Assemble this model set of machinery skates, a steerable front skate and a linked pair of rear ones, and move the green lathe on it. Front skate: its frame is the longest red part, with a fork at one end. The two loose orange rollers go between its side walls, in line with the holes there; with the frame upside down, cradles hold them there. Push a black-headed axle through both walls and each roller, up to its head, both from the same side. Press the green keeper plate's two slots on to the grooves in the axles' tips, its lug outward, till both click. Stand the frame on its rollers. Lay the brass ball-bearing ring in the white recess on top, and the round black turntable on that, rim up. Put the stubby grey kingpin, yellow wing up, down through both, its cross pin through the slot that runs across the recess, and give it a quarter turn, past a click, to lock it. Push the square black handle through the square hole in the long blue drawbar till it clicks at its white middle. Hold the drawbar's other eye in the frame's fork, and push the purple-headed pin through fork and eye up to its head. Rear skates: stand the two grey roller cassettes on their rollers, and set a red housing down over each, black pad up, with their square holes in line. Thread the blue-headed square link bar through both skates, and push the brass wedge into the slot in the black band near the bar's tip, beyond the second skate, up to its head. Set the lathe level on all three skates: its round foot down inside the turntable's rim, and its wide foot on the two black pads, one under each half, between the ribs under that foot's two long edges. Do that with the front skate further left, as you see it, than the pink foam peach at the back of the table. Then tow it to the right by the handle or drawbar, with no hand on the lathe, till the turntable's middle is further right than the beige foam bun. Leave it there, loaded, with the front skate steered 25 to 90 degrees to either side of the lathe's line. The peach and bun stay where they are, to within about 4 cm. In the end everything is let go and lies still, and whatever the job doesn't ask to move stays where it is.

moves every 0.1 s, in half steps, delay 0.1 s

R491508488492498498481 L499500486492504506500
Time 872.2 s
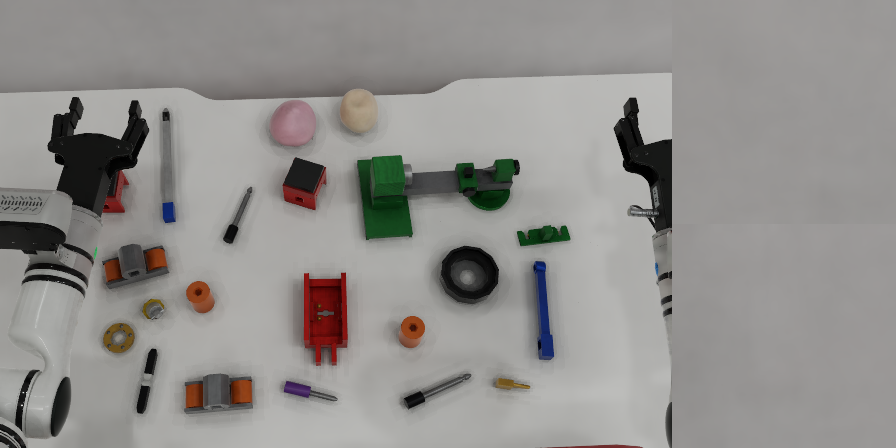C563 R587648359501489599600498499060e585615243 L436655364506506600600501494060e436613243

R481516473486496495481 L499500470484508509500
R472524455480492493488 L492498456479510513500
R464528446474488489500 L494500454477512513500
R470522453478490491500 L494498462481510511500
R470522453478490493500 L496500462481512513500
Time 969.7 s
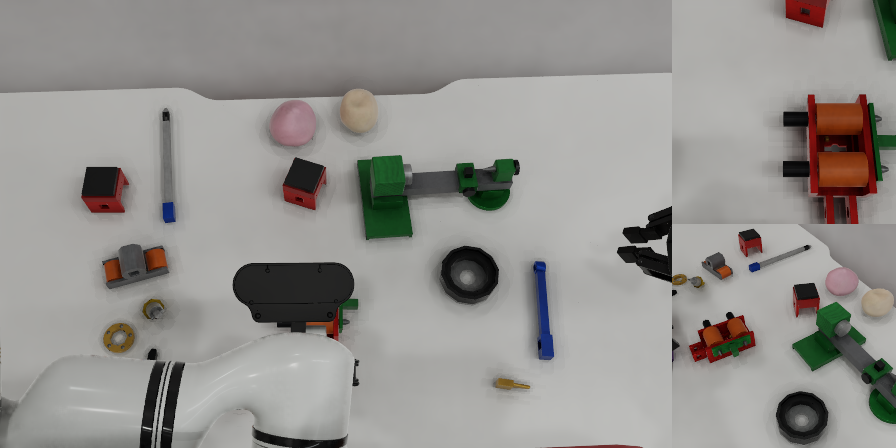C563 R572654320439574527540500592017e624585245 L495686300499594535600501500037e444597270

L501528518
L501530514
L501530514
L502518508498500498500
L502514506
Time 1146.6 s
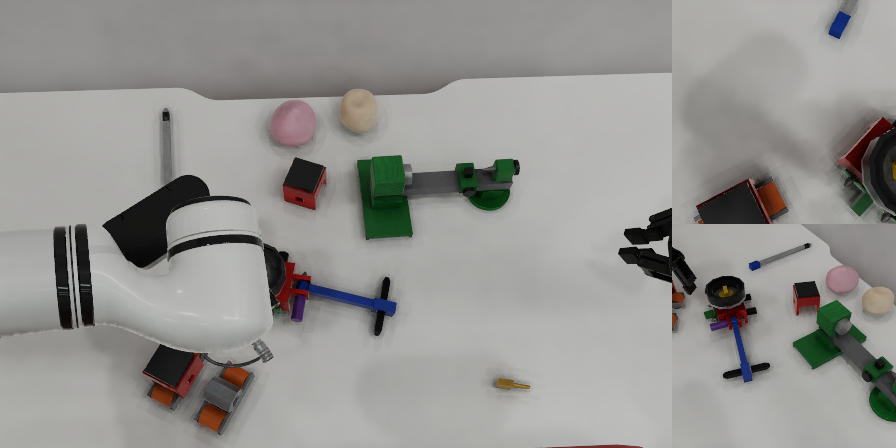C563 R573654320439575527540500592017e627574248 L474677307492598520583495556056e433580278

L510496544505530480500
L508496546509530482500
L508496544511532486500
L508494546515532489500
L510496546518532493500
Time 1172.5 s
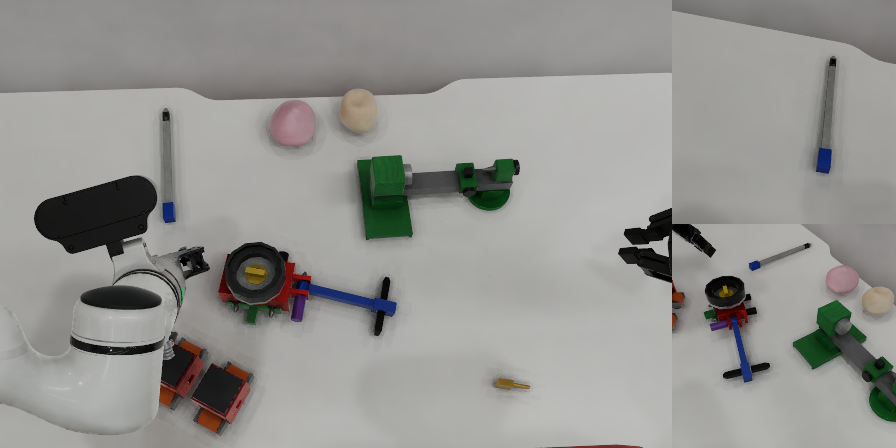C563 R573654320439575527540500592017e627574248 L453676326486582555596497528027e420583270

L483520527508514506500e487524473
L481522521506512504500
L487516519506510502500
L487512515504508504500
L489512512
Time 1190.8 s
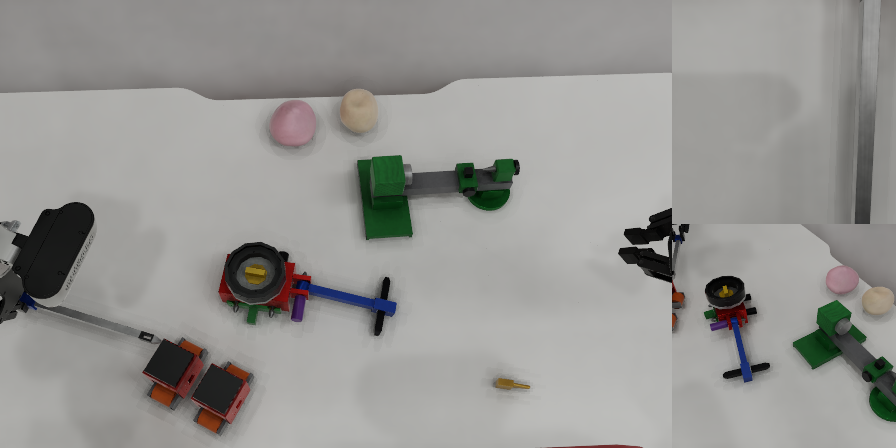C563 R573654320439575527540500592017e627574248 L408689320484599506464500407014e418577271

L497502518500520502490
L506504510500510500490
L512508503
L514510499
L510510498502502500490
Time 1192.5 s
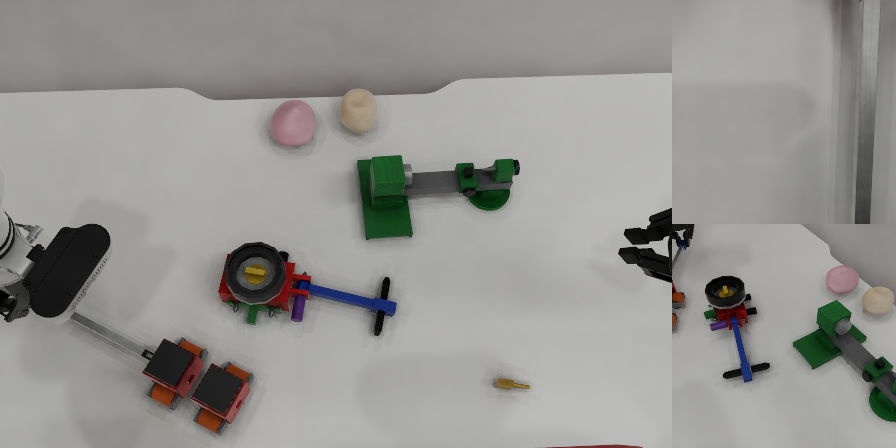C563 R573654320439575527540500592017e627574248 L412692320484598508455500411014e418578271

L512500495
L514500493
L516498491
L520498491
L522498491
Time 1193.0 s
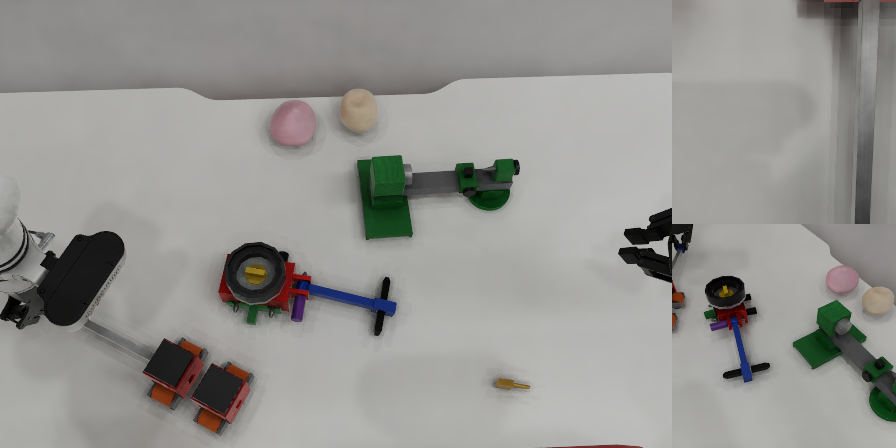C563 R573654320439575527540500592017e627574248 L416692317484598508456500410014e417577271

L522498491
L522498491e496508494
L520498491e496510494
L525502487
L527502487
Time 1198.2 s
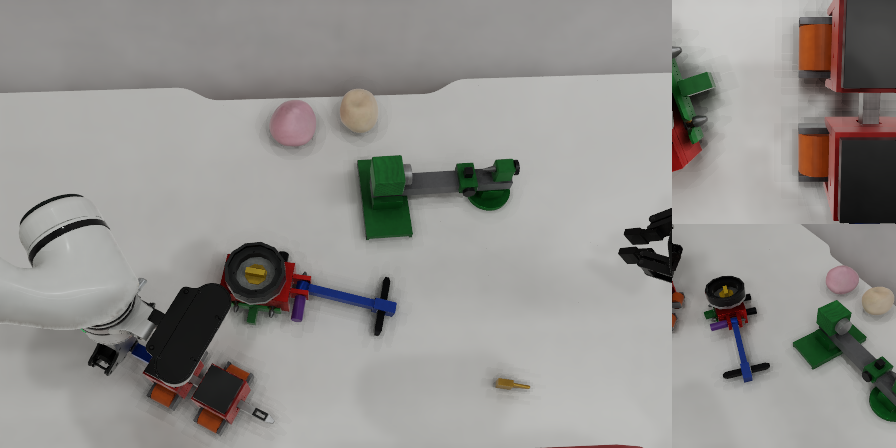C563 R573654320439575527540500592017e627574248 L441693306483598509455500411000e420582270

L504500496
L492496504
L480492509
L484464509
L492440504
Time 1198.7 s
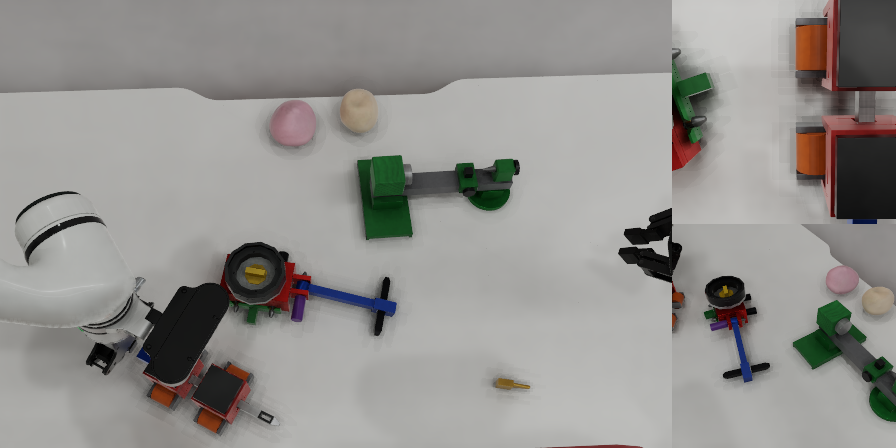C563 R573654320439575527540500592017e627574248 L440691306483598508455500411000e419580270

L500424504
L498422502
L500440502
L500460502
L500482500
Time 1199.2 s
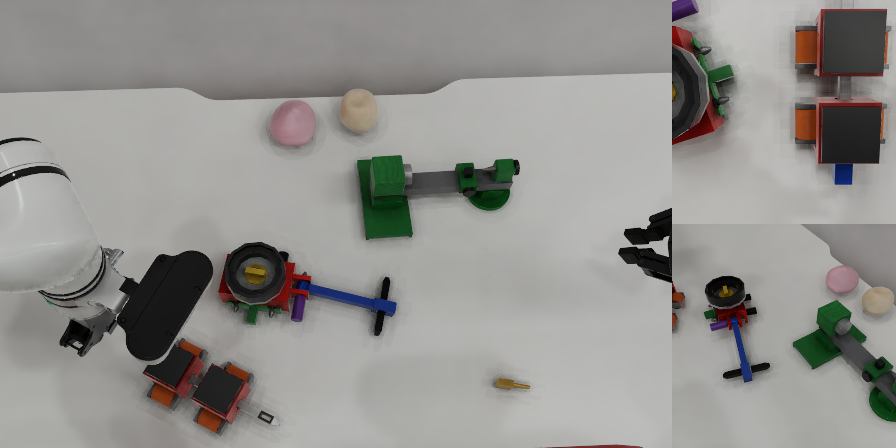C563 R573654320439575527540500592017e627574248 L439675306483598509455500411000e414571271

L500494500
hold
hold
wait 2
R488506491498498490505 L498492502504490490500
R479514483497496478505 L496486504509478480500
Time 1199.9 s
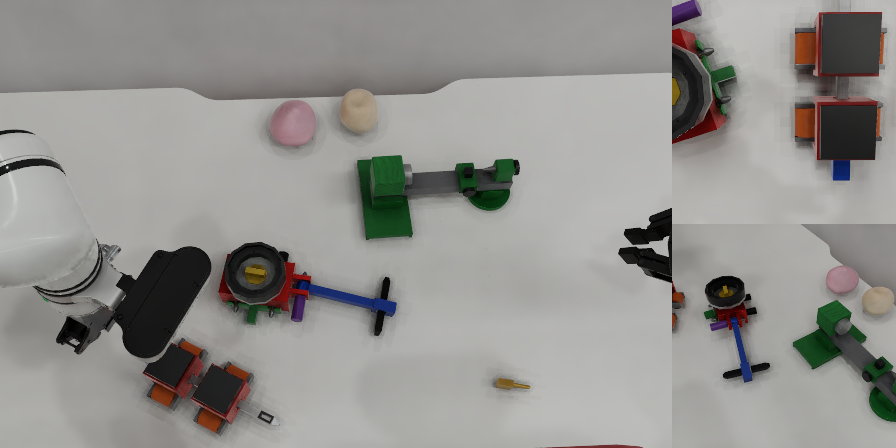C563 R573654320440576526541500591017e627573249 L439673306485598509456501410000e413569270

R465518474495490468500 L490482504511472474500
R463520472496490464500 L492482502509474474500
R459518470496486462500 L492480504509474474500
R461518468494486462500 L494480504509472474500
R459518472494486464500 L492480504507472472500
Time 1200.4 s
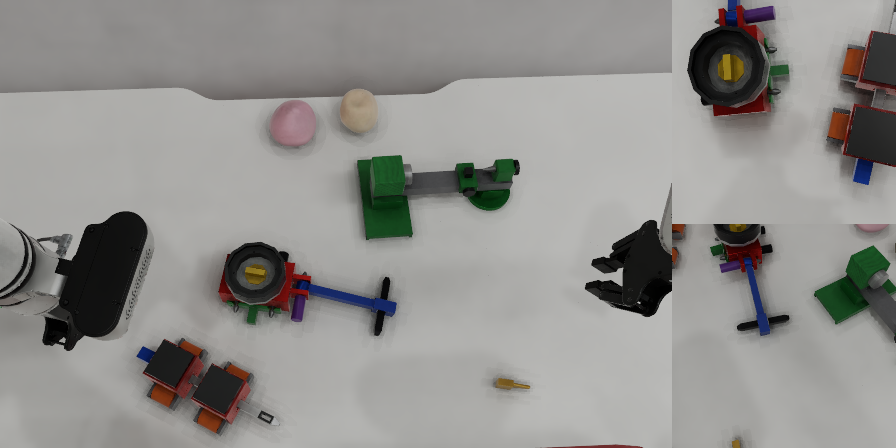C563 R565660313464591519537496593021e625563259 L438669307503599516479516404000e402566259

R459520470492484464500 L492482502505474472500
R457520468492484464500 L490482504505472472500
R457520470492486462500 L490482504503472472500
R459522468488486463500 L490480506501472472500
R459522470488486463500 L488480505501472472500
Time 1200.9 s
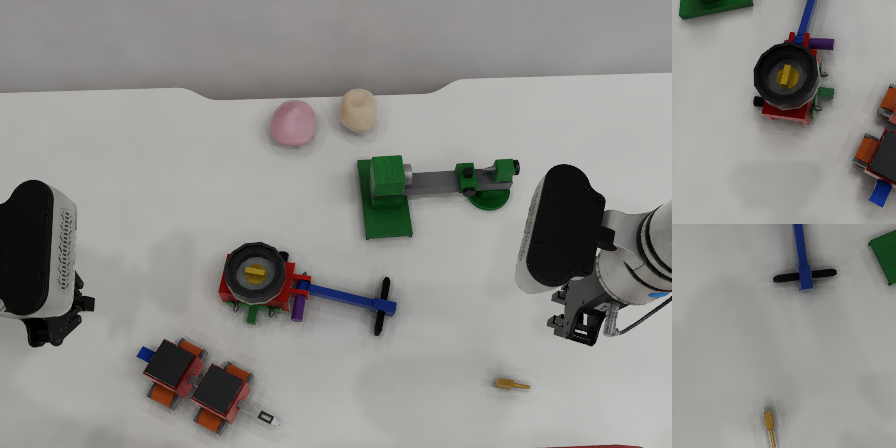C563 R556665306494599509526493596021e606563280 L437664308523595523506522403000e395565246

R463522470488490463500 L488482505501474472500
R461522468488488463500 L488482503499474472500
R467524473488490465500 L492482506497474472500
R473522475487492471500 L494486504497478476500
R481518481491496478500 L494490502497484480500
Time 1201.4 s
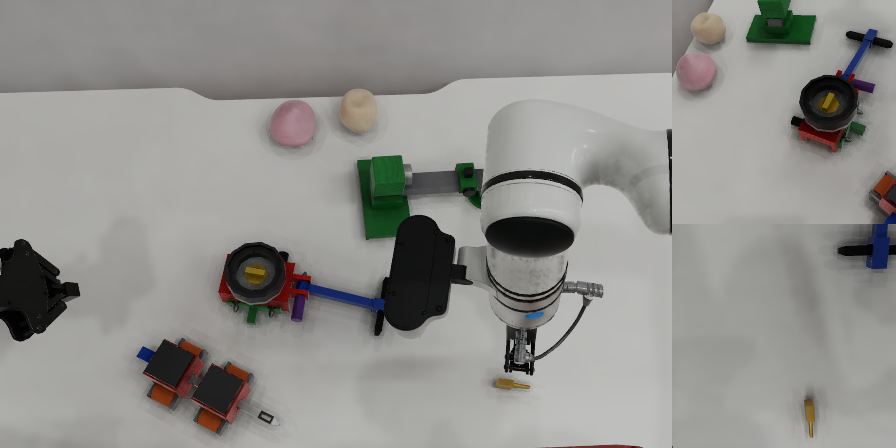C563 R547671298526596497515499599021e575570291 L435658310541586530534516407000e392567236

R492520490495498486500 L494492500497486482500
R500520494496498492500 L496492502497486482500
R506518496 L496492502499488484500
R504514496 L498492502499490486500
R504510498 L498496500498492492500
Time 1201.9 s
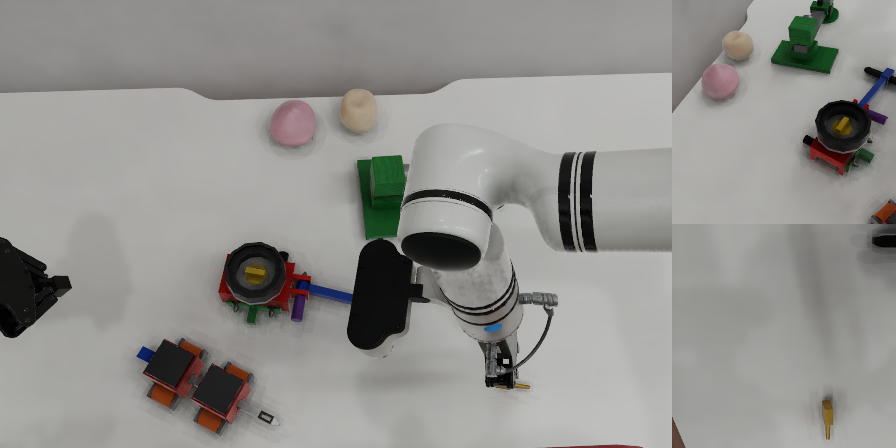C563 R546675296533594495514500599021e565574290 L435656310549580533544510411000e392570233

R502506500e500516494 L498494502497490488500
Re500516494 L496490502497488482500
L494488504495486480500
L496496500497492488500
hold
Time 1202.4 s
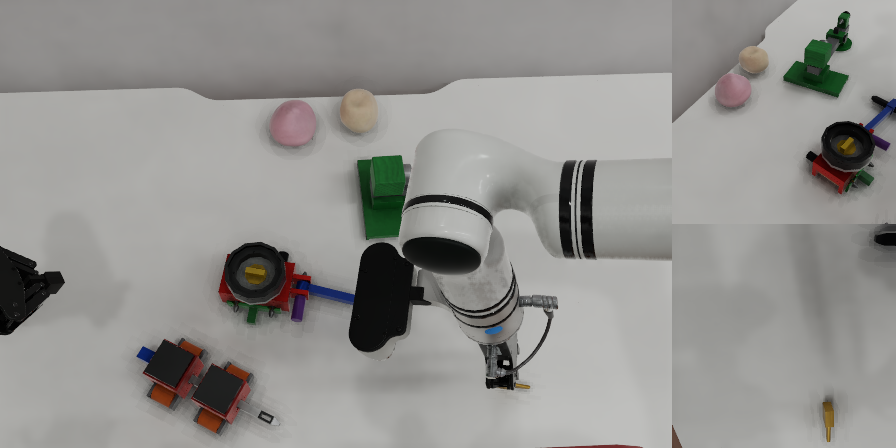C563 R546676296533594495514500599021e565576290 L434653310556575535552501415000e393573232

hold
hold
hold
R500518500
R500538500
R498558498
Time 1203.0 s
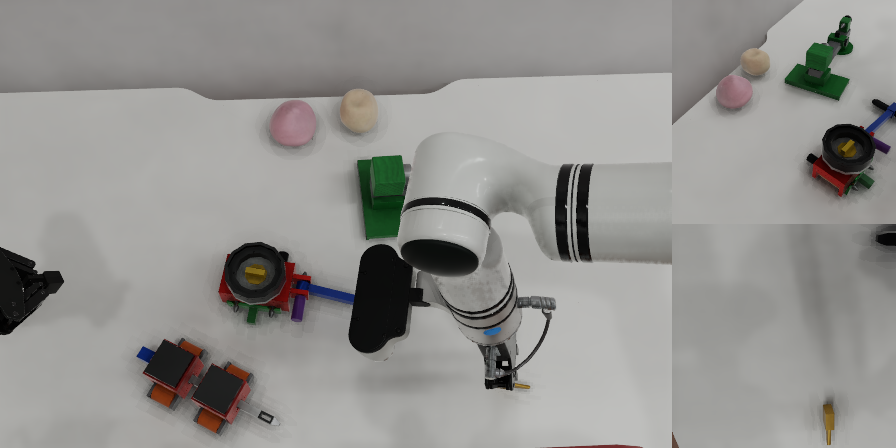C563 R546678296533594495514500599021e565577289 L434653310557574535553500415000e393574231

R500562498
R500542498
R504534498
R506534500
R506534498e493530482
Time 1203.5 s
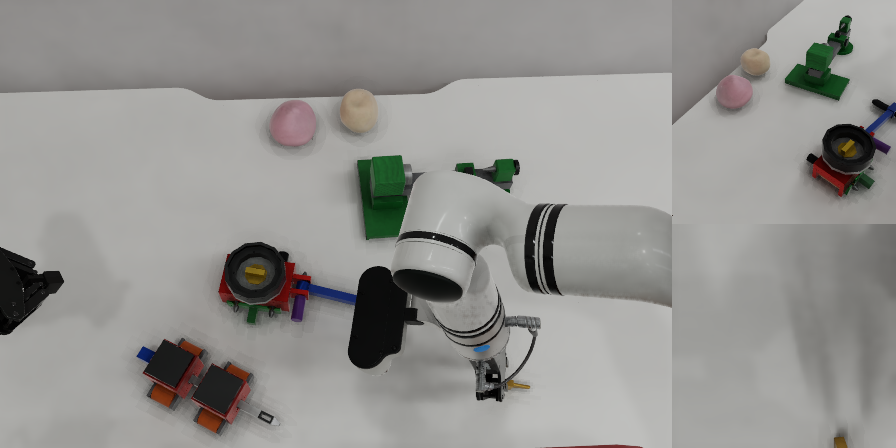C563 R546690296533594495514500599021e562584286 L434653310557574535553500415000e393574231

R504520500e495524486
R502516496
R504514498
R504516498
R504510500
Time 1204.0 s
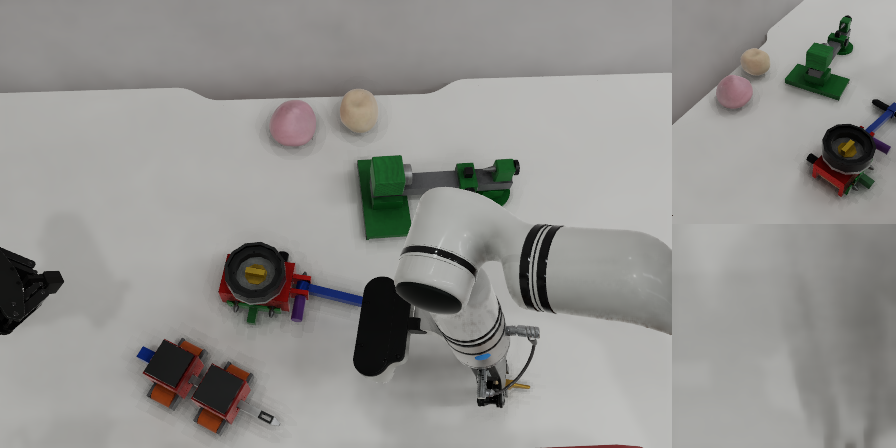C563 R548695296533594495514500599021e562589283 L434653310557574535553500415000e393574231

R504510500
R504512500
R504512500
R502510500500500498490
R502506500500500498490
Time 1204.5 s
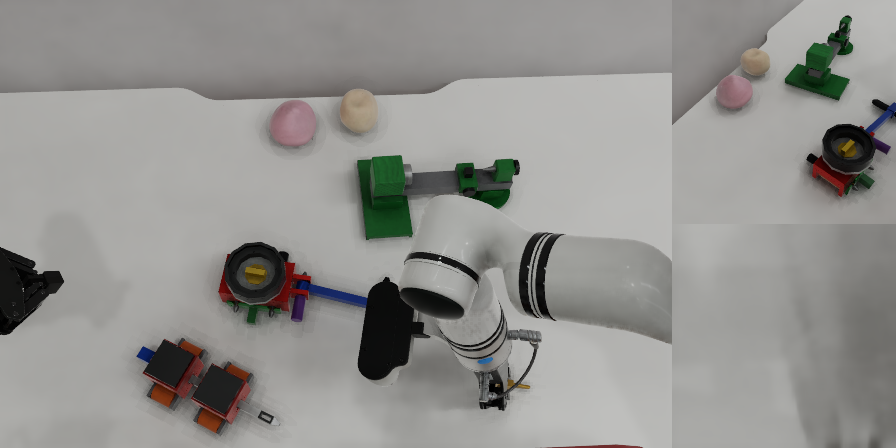C563 R549698295534594495514500599020e561590282 L434653310557574535553500415000e393574231

R500504500500500500482
R500502504500500500488
R500502502500500500494
R500500502502500500494e506508496
R500500502502500500494e506508496
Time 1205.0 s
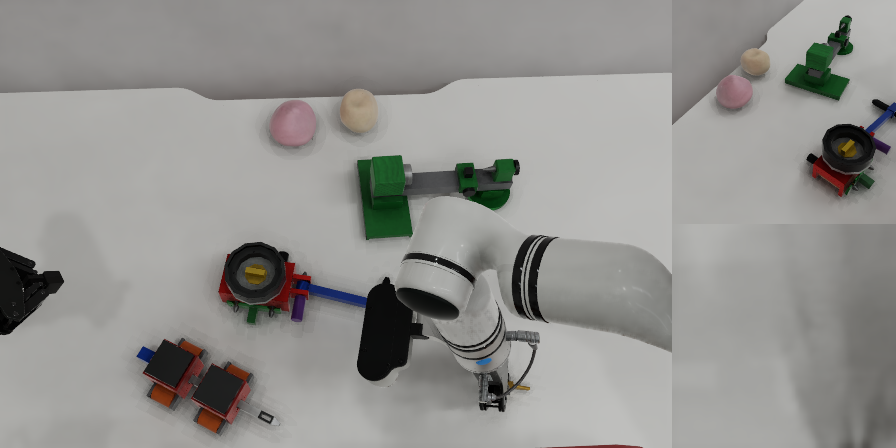C563 R549698296534594495514501599008e560591282 L434653310557574535553500415000e393574231

hold
hold
hold
hold
R496484500
R496466500
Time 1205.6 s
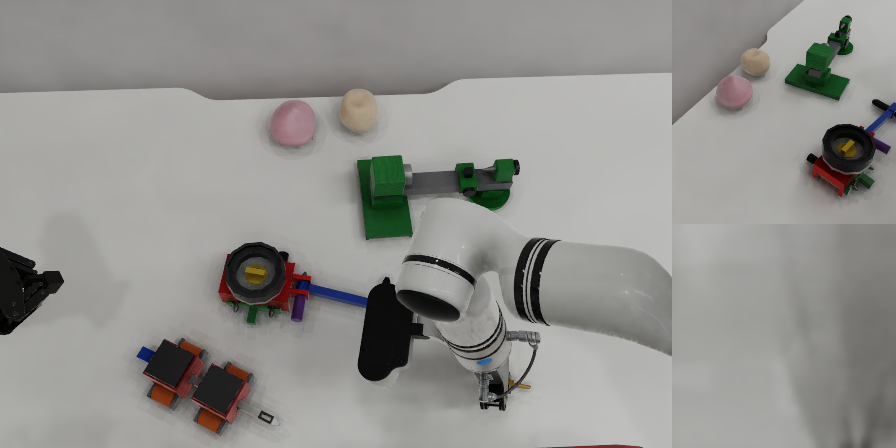C563 R548698295534594495514501599008e563591282 L434653310557574535553500415000e393574231

R480460501507502514494
R460464500513504527494
R448474496515502533493
R442480497516504535494
R442482493516504537494
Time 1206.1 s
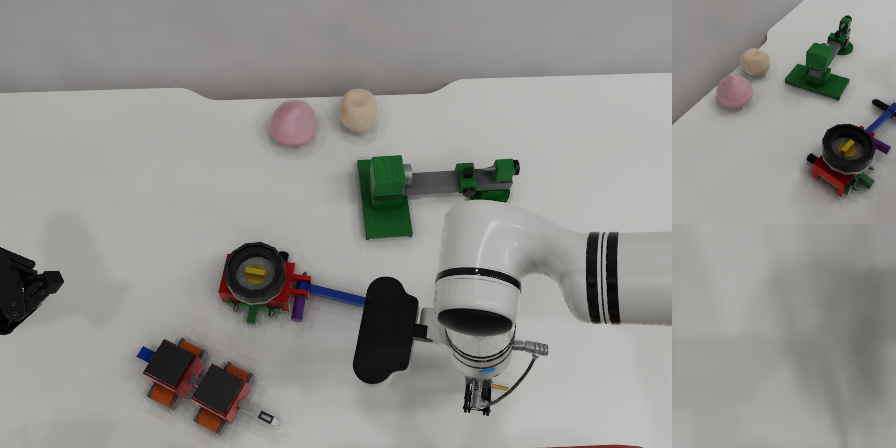C563 R539691294516599502518495598008e574587284 L434653310557574535553500415000e393574231

R442484495516504537494
R442484493514504537494
R442484491514504537494
R444484494514506537494
R444486492514506537494
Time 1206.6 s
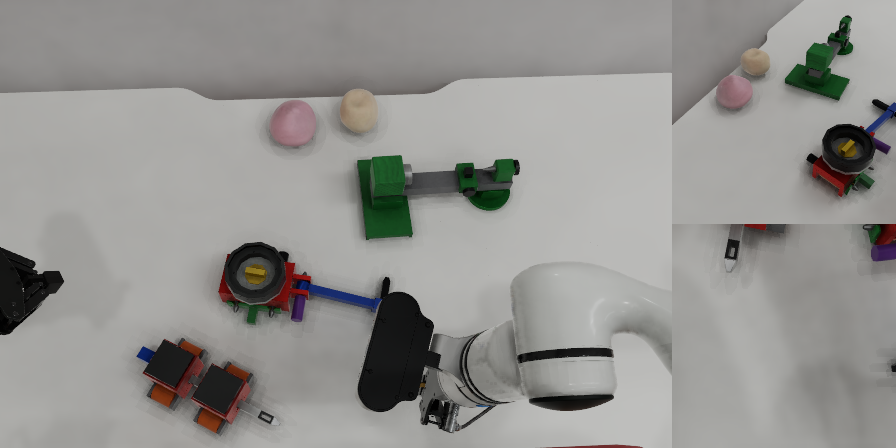C563 R523686292484597515526489596008e588591279 L434653310557574535553500415000e393574231

R444484492512506537494e551544436
R444484490512506539494e545546426
R442484491512506539494
R442486487510504536493
R442484489510506538494
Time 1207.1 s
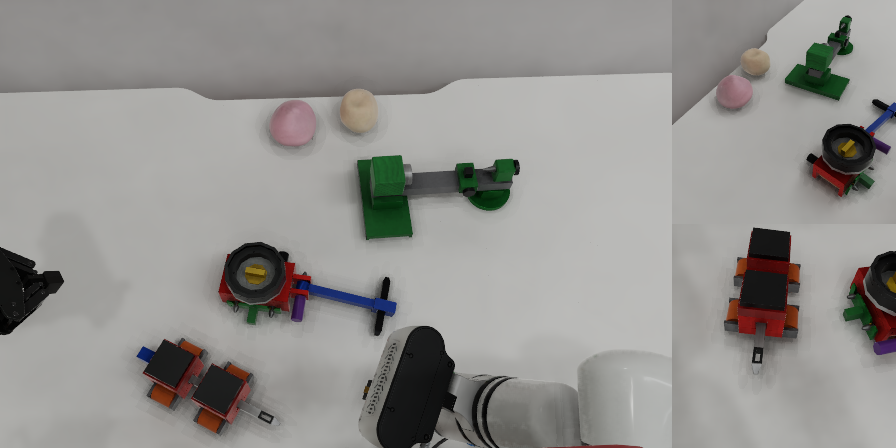C563 R508682289453584527534489593008e598601263 L434653310557574535553500415000e393574231

R444486492510506538494e514542405
R446488490510506536494
R444486494510506538494
R444486494510504538493
R450488494508504534494
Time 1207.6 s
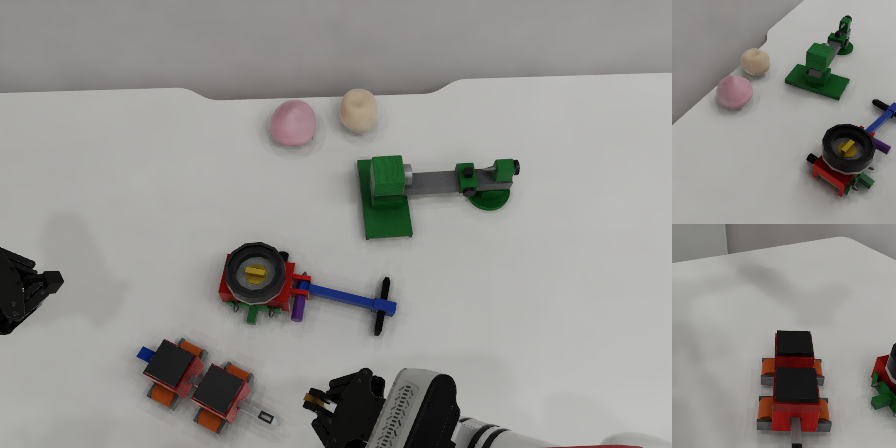C563 R492678287429560536540493591008e599610241 L434653310557574535553500415000e393574231

R470492497505504522493
R476498499503504518493
R474500501505502518494
R474500497505502518494
R480500499505502514494
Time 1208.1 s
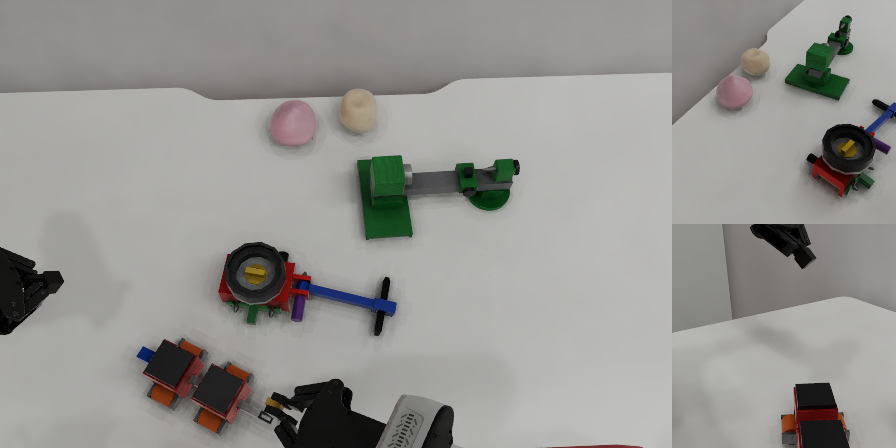C563 R483676285418542540543499590008e592615230 L434653310557574535553500415000e393574231

R488502499502500508494
R496508502
R498512502502500502494
R498514502
R498516500502500502494
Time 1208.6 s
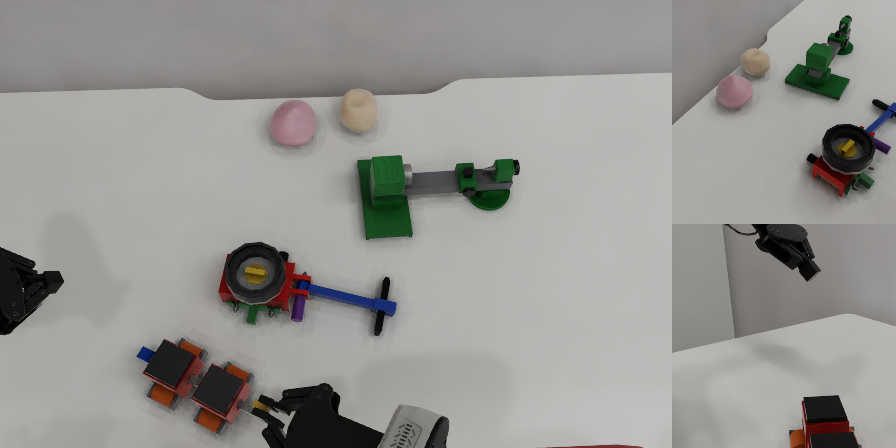C563 R480677285416536541543500590008e587617228 L434653310557574535553500415000e393574231

R498516502502500502494
R500512502
R502504502
hold
hold
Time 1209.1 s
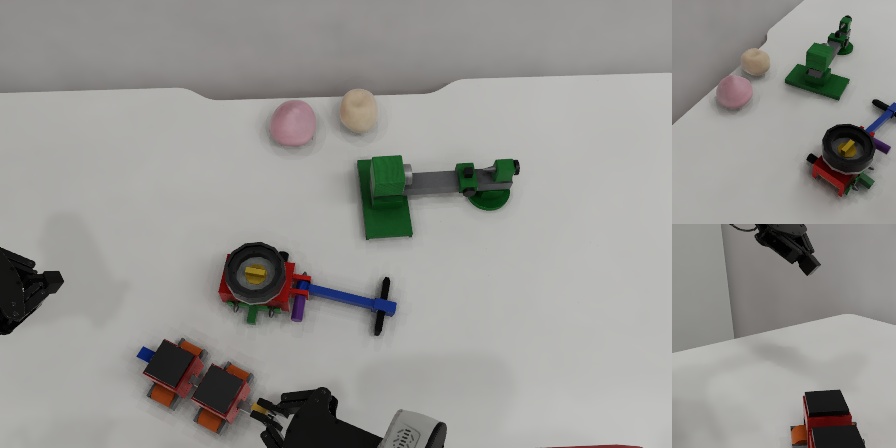C563 R480679285416535541544501590008e585617228 L434653310557574535553500415000e393574231

hold
R504504502
R504506502
R504510502
R502508502
R502508502
R502508500
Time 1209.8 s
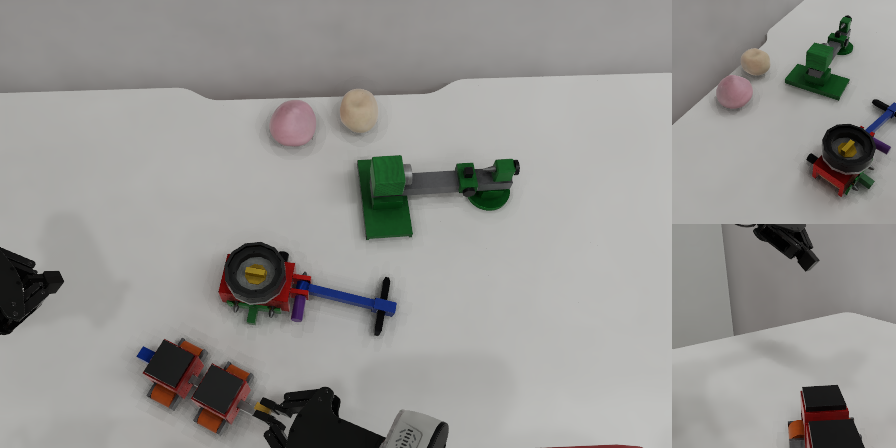C563 R481681285416535541544500590008e584617229 L434653310557574535553500415000e393574231

R500506500
hold
hold
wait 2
R500502500
R500506500
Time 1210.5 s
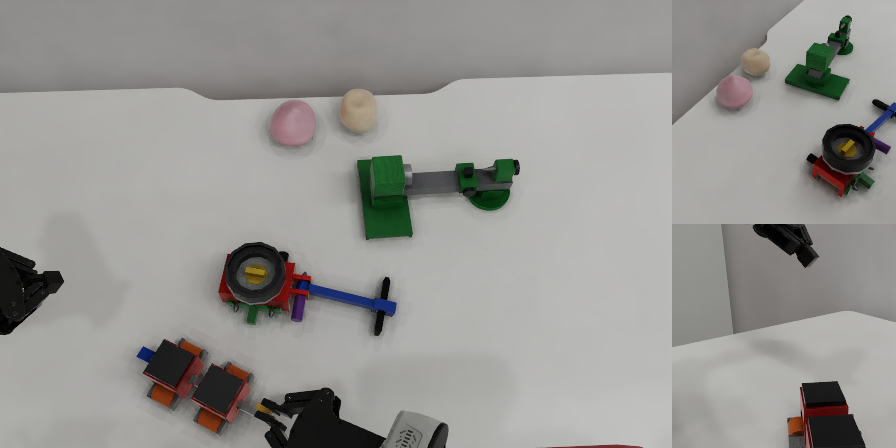C563 R481682285416535541544500590008e583618229 L434653310557574535553500415000e393574231

R500508500
R500508500
R500508500
R500508500
R500506500
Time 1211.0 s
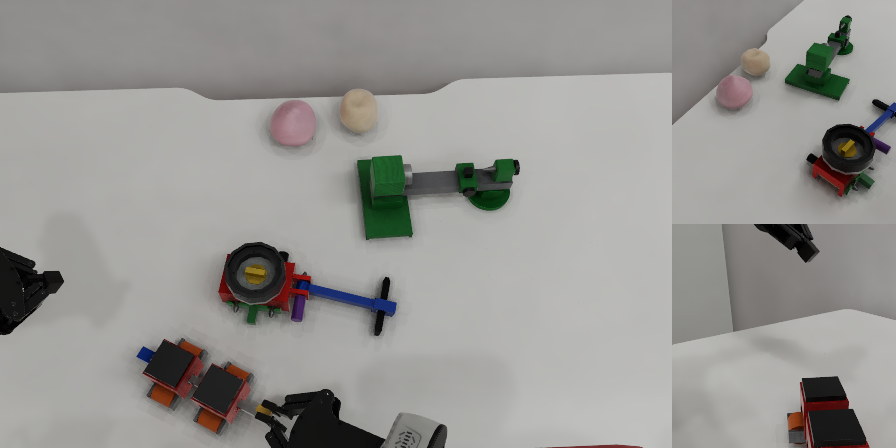C563 R481684285416535541544500590008e582618229 L434653310557574535553500415000e393574231

hold
hold
hold
R500506500
R500512500
R500514500
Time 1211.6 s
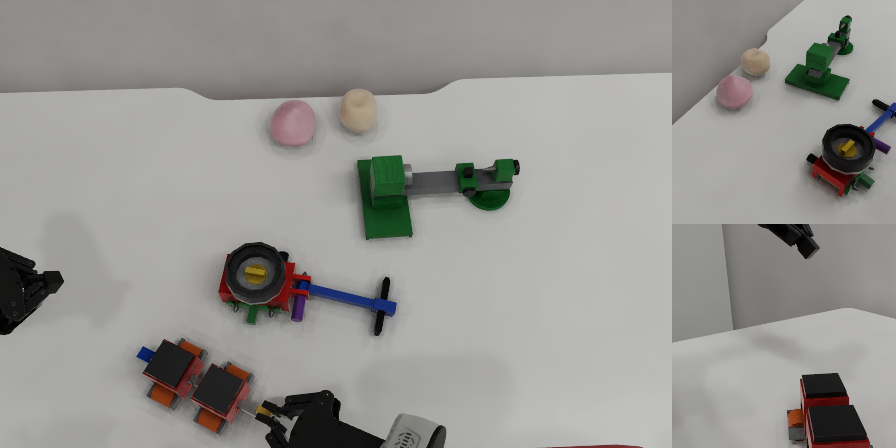C563 R481685285416535541544500590008e581618229 L434653310557574535553500415000e393574231

R500514500
R500514500
R500514500500500498493
R500508500
hold
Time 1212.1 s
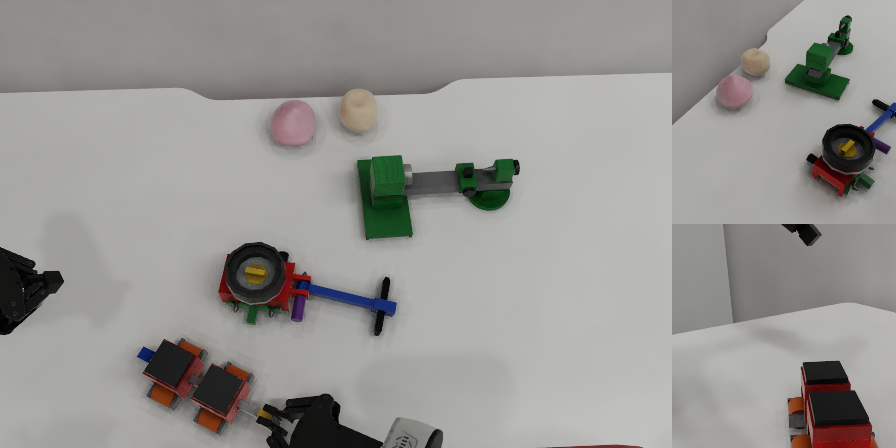C563 R480688285416535541543499590008e578619230 L434653310557574535553500415000e393574231

hold
hold
R500502500498500500514
R500502500498500500507
R500502500500500500505
hold
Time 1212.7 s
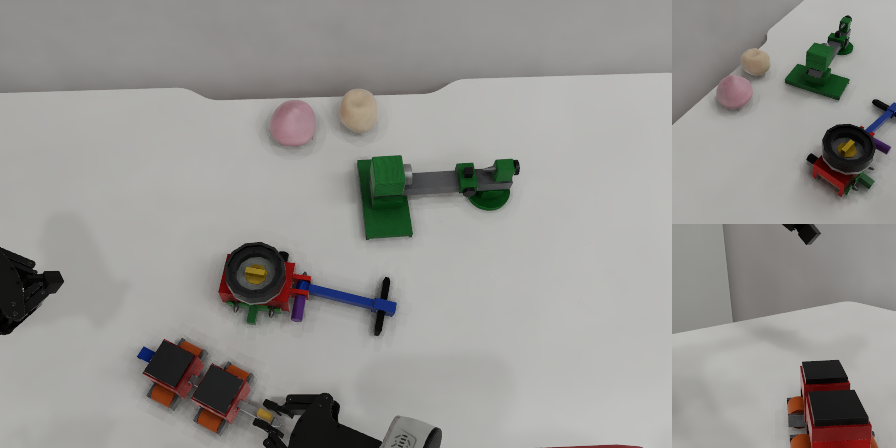C563 R480689285416535541543499590015e578619231 L434653310557574535553500415000e393574231

hold
hold
hold
R510494496
R520490491
R531492485
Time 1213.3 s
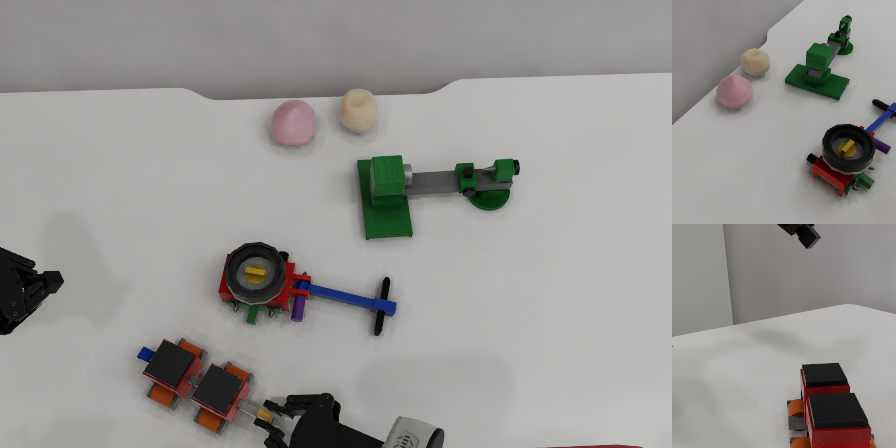C563 R481687285415535541543500590015e579618230 L434653310557574535553500415000e393574231

R531494483
R525494485
R521496487
R519496489
R517498489
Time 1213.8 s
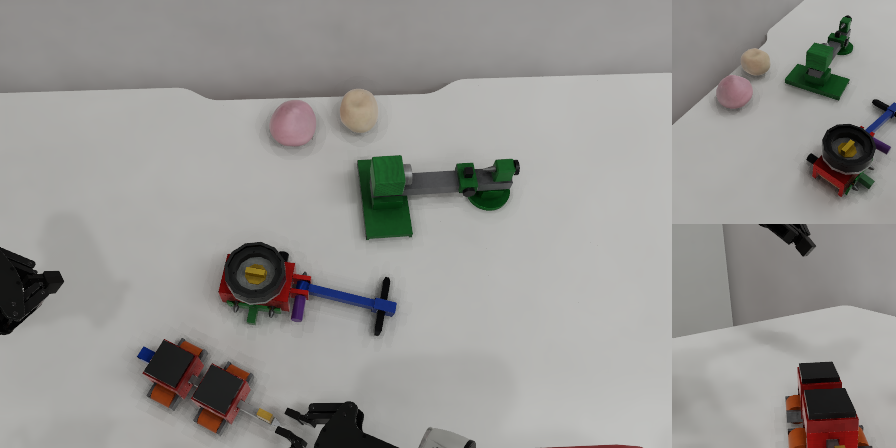C563 R487685282416535541544500590015e586617227 L434653310557574535553500415000e393574231

R514500491
R514500491
R514498491
R512498491
R506502492
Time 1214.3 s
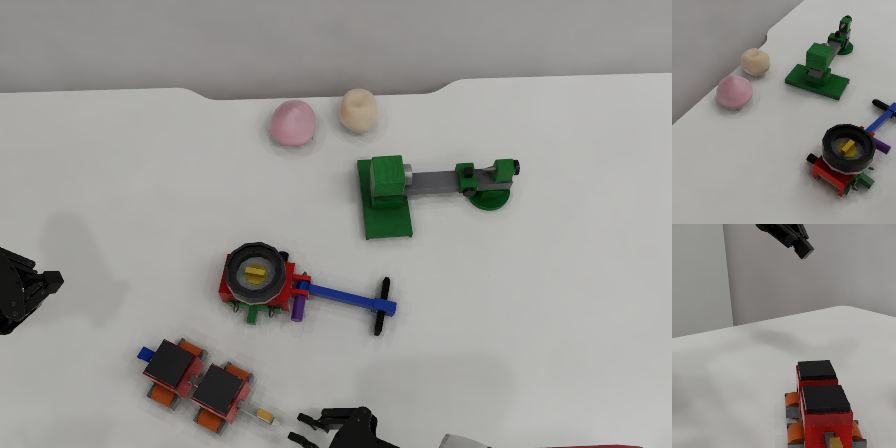C563 R490684280416535541544500590015e589616225 L434653310557574535553500415000e393574231

R504504494
R502502496e506498506
R502502496
hold
hold
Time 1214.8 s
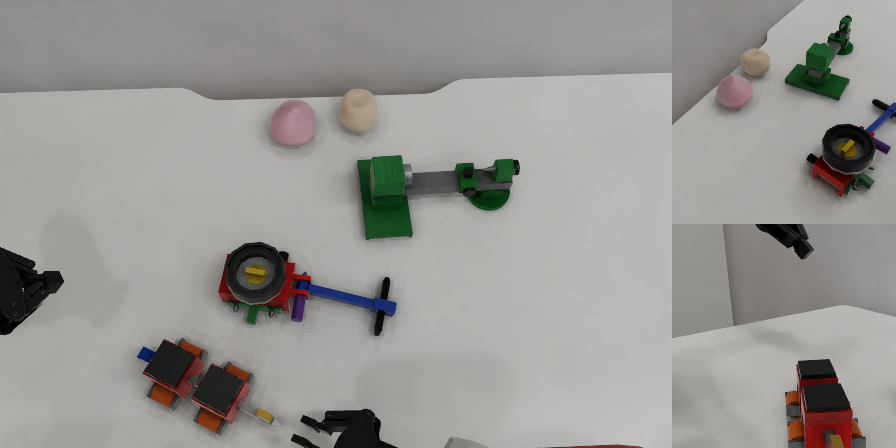C563 R491684280416535541543500590015e591615225 L434653310557574535553500415000e393574231

hold
hold
R507498514494506496540
R513494527488510491540
R520484547482516489534
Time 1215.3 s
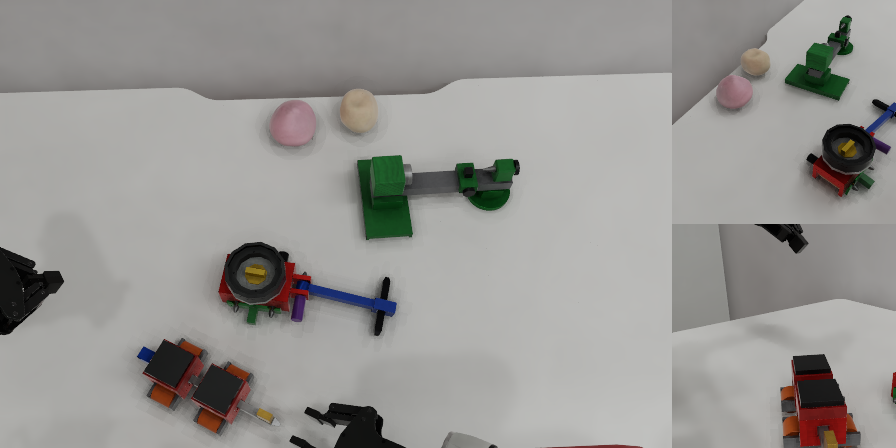C563 R492684282418538542546501589036e592615226 L434653310557574535553500415000e393574231

R527480559479520487514
R516482541488514491505
R518484539490514492500
R526486551482522489500
R516482543488516493500
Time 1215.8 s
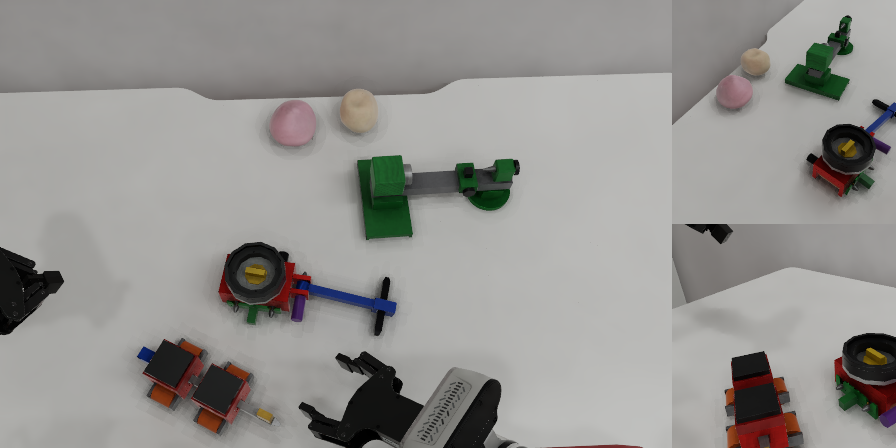C563 R498681293429552547560509580060e596613228 L434653310557574535553500415000e393574231

R516482543490516494500
R526486553484524489500
R514482543490518494500
R510480540490518494500
R524484553486526489500
